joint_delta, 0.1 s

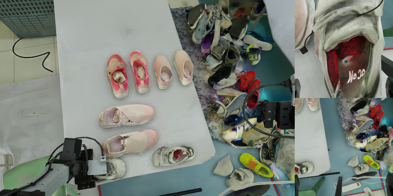R joints -12 77 98 -84 -6 -10, 276 -352 419, 47 0 -88, -1 -100 -1, 98. L joints -8 90 24 -20 14 77, 185 244 61, 4 -26 -97, -100 -8 -2, 95. Camera 98 32 1052, 35 -3 -93, -7 -100 0

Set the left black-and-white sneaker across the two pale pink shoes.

L484536493532501479501
